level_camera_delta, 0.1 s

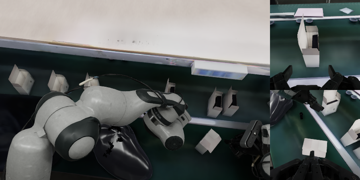R 434 947 258, -46 82 35, 60 0 80, 0. L 203 1039 465, 11 68 73, 99 1 -16, 89. Camera 1130, 2 88 48, 100 -2 0

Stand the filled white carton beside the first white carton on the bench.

R500500500500500500501 L500500502500500500499
